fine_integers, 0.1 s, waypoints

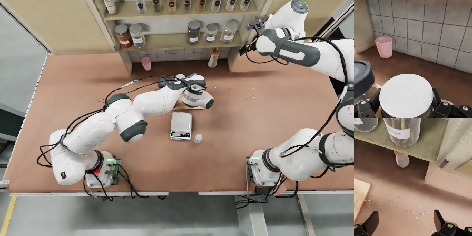R 601 -393 340, 32 12 -94, 36 -93 1, 84. L 571 3 120, 79 47 -40, 51 -86 0, 78. Camera -92 24 1048, 36 1 -93, -1 -100 -1
60099,-39315,34005,-29867,-5649,-5269,8440,57087,281,12021,-23287,-6379,-15197,7831

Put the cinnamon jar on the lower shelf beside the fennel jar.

60047,-39339,34011,-29858,-5622,-5329,8480,57121,281,13722,-23316,-6264,-15276,5547
